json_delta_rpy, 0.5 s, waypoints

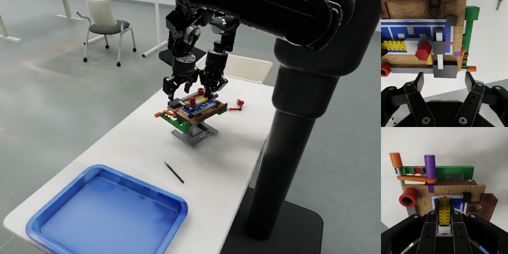R 323 3 160, 6 21 -98, -96 29 0, 17. L 394 105 190, 24 -10 -97, 29 96 -3, 73. Camera -76 807 677, 41 -69 -60, -86 -52 1

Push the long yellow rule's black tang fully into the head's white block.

{"right": {"position": {"x": 0.4, "y": -0.1, "z": 0.0}, "rotation": {"roll": -0.1, "pitch": -0.1, "yaw": -0.1}, "grip": 0.00}, "left": {"position": {"x": -0.5, "y": 2.0, "z": 5.3}, "rotation": {"roll": 0.1, "pitch": -0.1, "yaw": 0.0}, "grip": 0.84}}
